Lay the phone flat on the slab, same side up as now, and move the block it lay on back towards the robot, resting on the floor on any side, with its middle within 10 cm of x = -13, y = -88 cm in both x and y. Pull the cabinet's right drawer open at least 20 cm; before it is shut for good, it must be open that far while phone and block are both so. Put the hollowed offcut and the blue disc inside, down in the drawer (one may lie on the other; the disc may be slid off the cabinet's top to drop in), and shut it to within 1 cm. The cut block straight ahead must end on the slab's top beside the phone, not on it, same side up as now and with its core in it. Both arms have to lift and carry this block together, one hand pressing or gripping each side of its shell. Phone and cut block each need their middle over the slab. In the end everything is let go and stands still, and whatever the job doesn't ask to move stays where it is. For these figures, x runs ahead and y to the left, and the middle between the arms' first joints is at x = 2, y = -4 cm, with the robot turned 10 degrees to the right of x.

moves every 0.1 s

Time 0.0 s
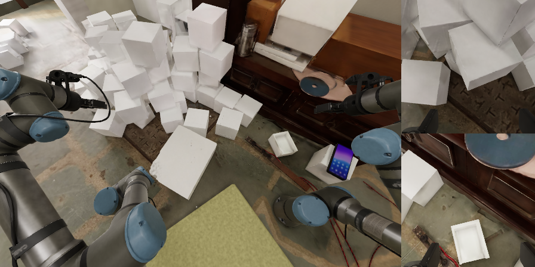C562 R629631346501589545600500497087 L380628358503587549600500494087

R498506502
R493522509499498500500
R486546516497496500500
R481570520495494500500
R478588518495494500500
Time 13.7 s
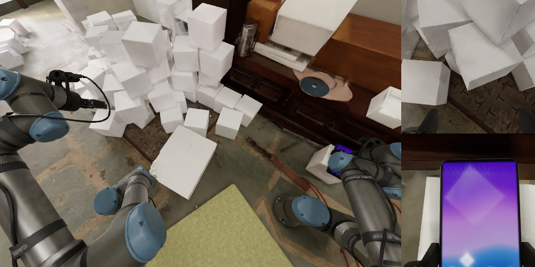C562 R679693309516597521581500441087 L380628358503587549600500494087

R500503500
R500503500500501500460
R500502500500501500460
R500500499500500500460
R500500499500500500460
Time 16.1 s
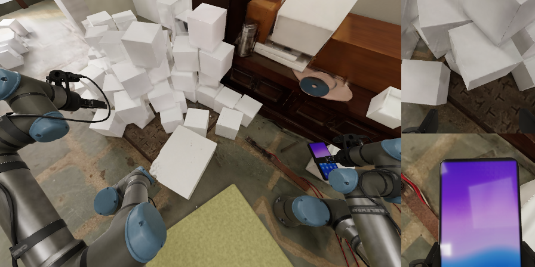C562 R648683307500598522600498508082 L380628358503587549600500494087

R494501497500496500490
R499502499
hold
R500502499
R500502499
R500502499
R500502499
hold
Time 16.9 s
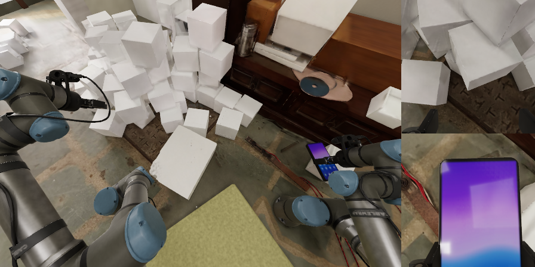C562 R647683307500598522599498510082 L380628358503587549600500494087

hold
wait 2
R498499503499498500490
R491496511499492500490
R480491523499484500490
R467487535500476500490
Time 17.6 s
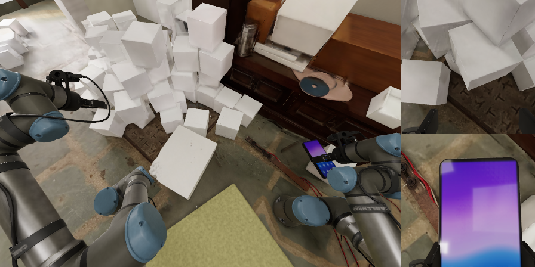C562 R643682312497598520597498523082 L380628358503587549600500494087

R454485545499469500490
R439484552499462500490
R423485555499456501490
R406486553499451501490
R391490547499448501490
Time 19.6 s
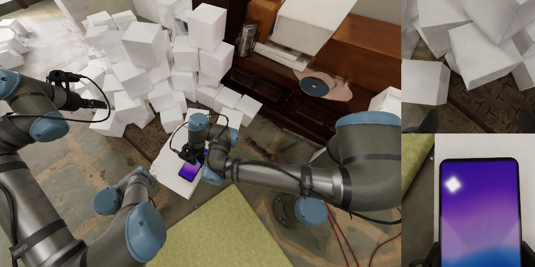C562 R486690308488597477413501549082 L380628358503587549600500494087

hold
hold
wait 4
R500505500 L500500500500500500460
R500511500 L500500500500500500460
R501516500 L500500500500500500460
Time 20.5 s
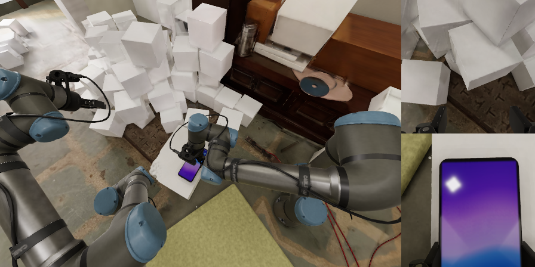C562 R485692308487597477413500549082 L380628358503587549600500494063

R501512500 L500500500500500500460
R501507500 L500500500500500500460
R501504500 L500500500500500500460
R501503499500500500514 L500500500500500500464
R501502499500500500506 L500500500500500500479
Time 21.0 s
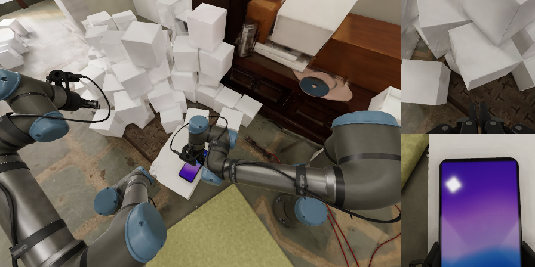C562 R485694308487597477413500550083 L380628358503587549600500494004

R501496499500500500506 L500500500500500500493
R501492500
R501489500
R500489500
R500490499
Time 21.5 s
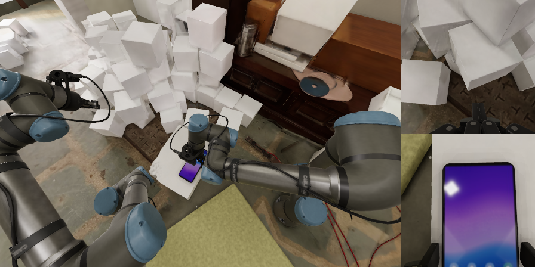C562 R485691308488597477413501550088 L380628358503587549600500494000

R500491500
R500492500
R500492500
R501493499
R501493499
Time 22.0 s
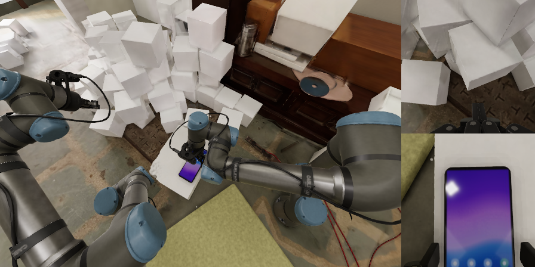C562 R485688308488597477413501550088 L380628358503587549600500494000

R500494499
R500495500
R500496500500500500460
R500496500500500500460
R500495500500500500460
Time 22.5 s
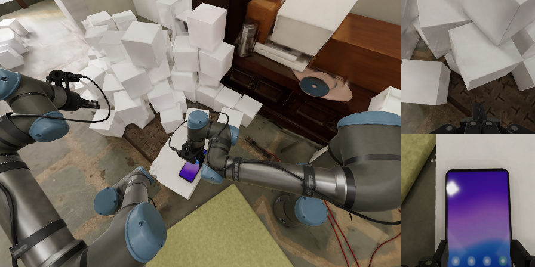C562 R485686308488597477413501550062 L380628358503587549600500494000

R501496499501500500460
R501496499501500500460
R501497500500500500460
R500497500500500500467
R500496500500500500483
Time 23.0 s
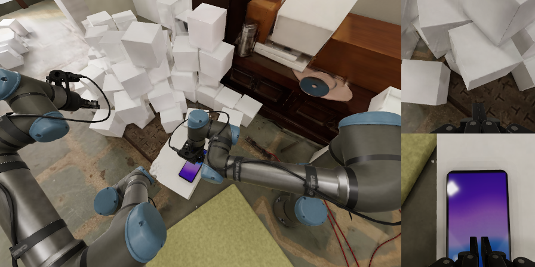C562 R485685308488597477413500550004 L380628358503587549600500494000

R500497499500500500493
R500496499
R500496499
R500496500
R501497500
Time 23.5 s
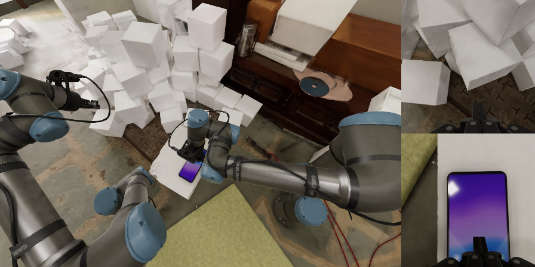C562 R485684308488597477413501550000 L380628358503587549600500494000

R500498500
hold
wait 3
R505498511500506500500
R514494536501521501500
R524490557501534502500
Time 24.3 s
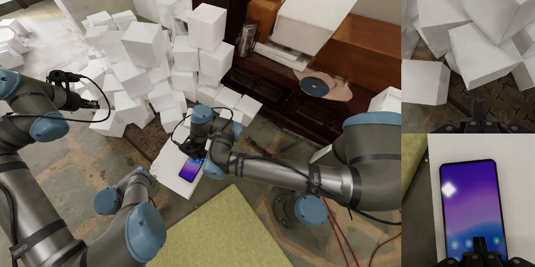C562 R488682316483597480422500562000 L380628358503587549600500494000

R524492553500532502500
R514496528500517501500
R504500508500505500500
hold
hold
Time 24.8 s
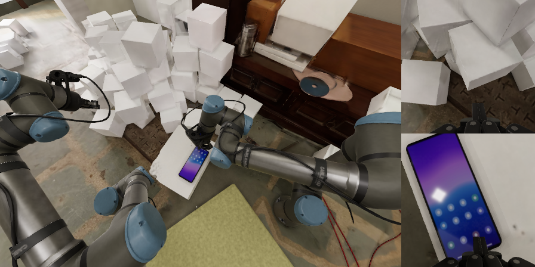C562 R493680326478596484437499578000 L380628358503587549600500494000

hold
R501501504500502500500
R503504517500510501500
R507508535500521502500
R512513551499531503500
R518515561498536504500
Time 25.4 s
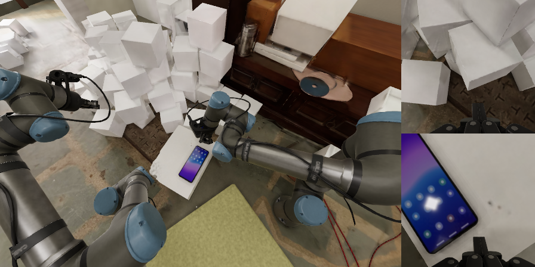C562 R496683339472595491461497592000 L380628358503587549600500494000

R523515565498539504500
R527514564498538505500
R527512557498535505500
R524510545498528505500
R517507528499518503500
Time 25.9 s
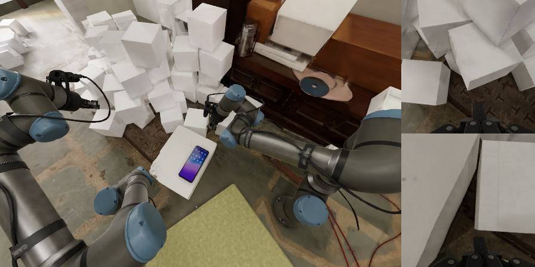C562 R507688365463593506514500599000 L380628358503587549600500494000

R508504512499508501500
R503502503
hold
hold
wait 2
L504505504499504501500
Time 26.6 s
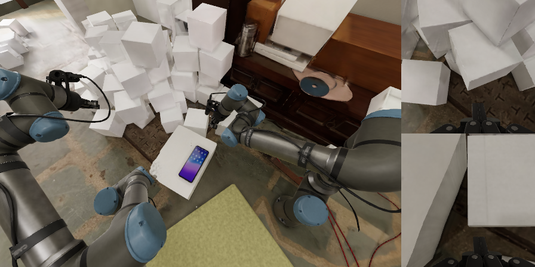C562 R508689366463593507519500598000 L380628358503587549600500494000

L517519513497516502500
L536538524494531504500
L556557530492545506500
L573569528491552508500
L584575520491556508500
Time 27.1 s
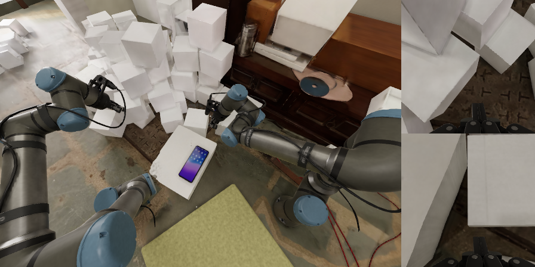C562 R508689366463593507519500598000 L402649368520593532579505439000

L584572509493552507500
L572561499494543505500
L548541495497528503500
L522519497498513501500
L505505499500503500500
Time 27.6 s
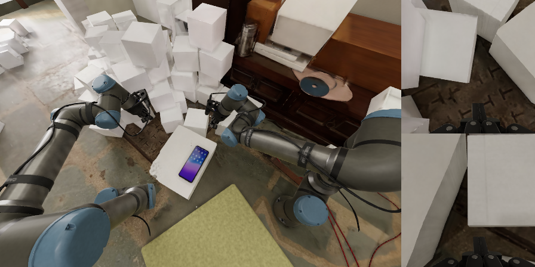C562 R508689366463593507519500598000 L426670368526596514539503408000

hold
hold
hold
hold
L510504504499505500500
L534514514499518501500
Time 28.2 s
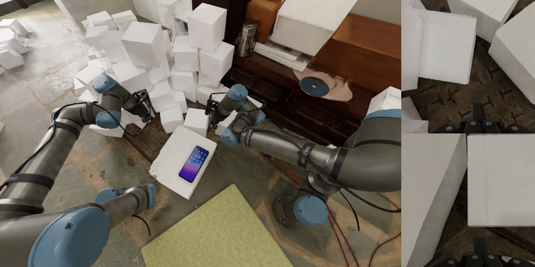C562 R508689366463593507519500598000 L428671369526596513535503406000

L567529524498533502500
L592543525498541503500
L594549517497540503500
L571539507498529502500
L534519502499514501500
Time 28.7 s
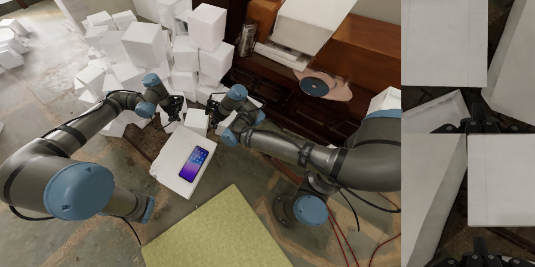C562 R508689366463593507519500598000 L463688376525597495483500401000

L508504501500503500500
hold
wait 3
R499505500 L500504501
R499509500 L500509501
R499509500 L500509500
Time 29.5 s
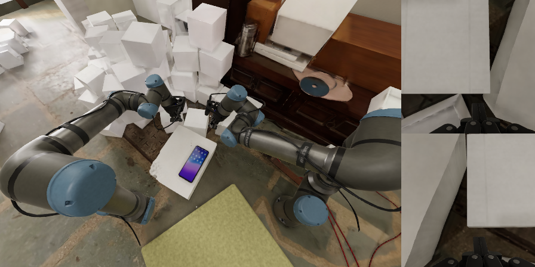C562 R508690367463593507519500598000 L464690376525597495482500402000

R500509499 L500509499
R499509499 L500509500
R499509499 L500510500
R499508499 L500509500
R499508499 L500509499
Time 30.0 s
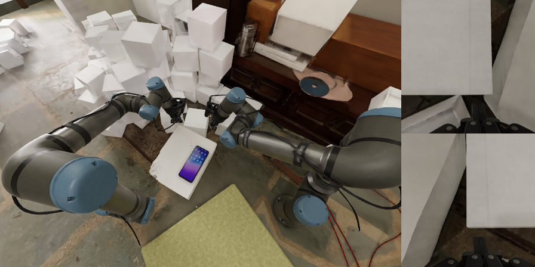C562 R508694367463593507519500598000 L464693377525597495482500402000

R499509499 L500509499
R499507499 L500507499
R500506499 L501506500
R499506499 L501506500
R499506499 L500507499
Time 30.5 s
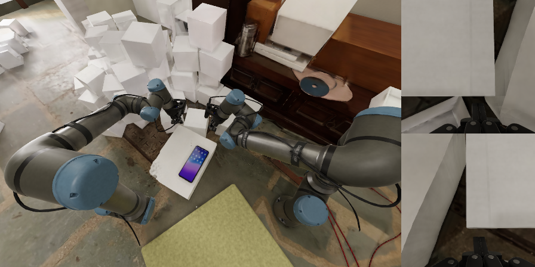C562 R507696367463593507519500598000 L464696377525597495482500402000

R499506499 L500506499
R500505499 L500506499500501500500
R500505499 L501505500
R500503499 L500504499
R499503499 L501502499
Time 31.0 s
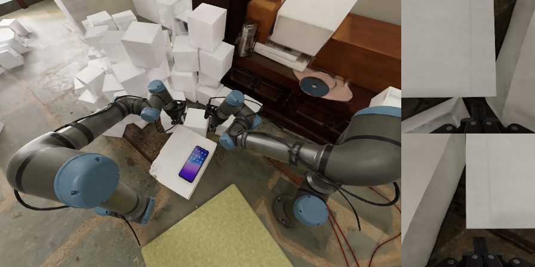C562 R507698367463593507519500598000 L464698377525597495481500402000

R498502499 L502502498
R497502499 L503502499
R497501499 L504502499
R496501500 L503502499
R497500500 L503501499
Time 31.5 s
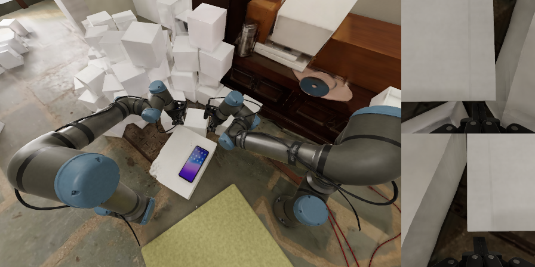C562 R506699367463593506519501598000 L465698376525597495481500402000

R497500500 L503501499
R497500500 L503501499
R497501500 L503501499
R497501500 L503501499
R496501500 L504501499
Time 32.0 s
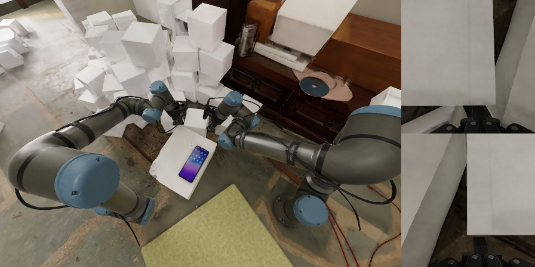C562 R505699367463593506519501598000 L466698376525597495481500402000

R497500500 L503501500
R498500500 L502501500
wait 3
R498500500
R497500500 L502501499
R497493500 L502495499
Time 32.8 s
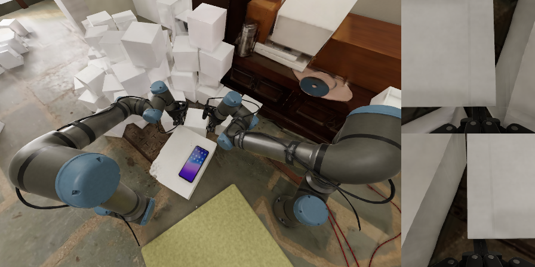C562 R505699367463593507519500598000 L466699376525597495481500402000

R498487500 L503488499
R498482500 L503482499
R498481500 L503482499
R498480500 L503482499
R498480500 L503482499
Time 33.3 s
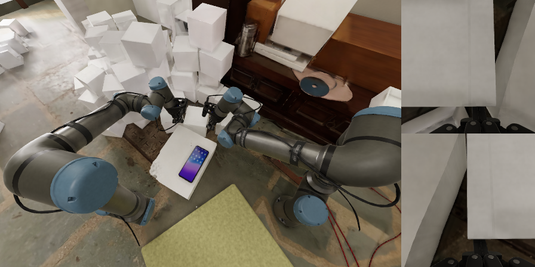C562 R505693367464593506519501598000 L466692376525597495481500402000

R497482500 L502484499
R497482500 L502484499
R497481500 L502483499
R498480500 L503482500
R497480500 L503482499
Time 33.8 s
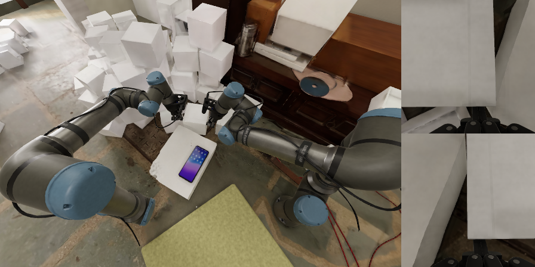C562 R505686367464593506519501598000 L466685376525597495481500402000

R497480500 L503482499
R497480500 L502482499
R498482500 L503484499
R498482500 L503484499
R498481500 L503484499
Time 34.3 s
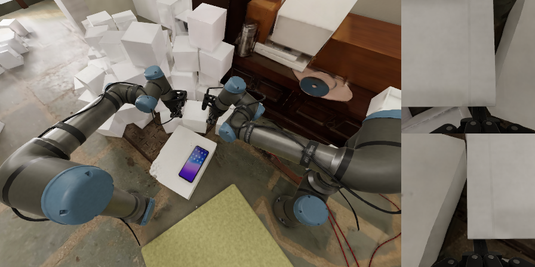C562 R505679367464593506519501598000 L466678376525597495481500402000

R498480500 L503482499
R498480500 L503482499
R498480500 L503482499
R498480500 L503482499
R498482500 L503484499
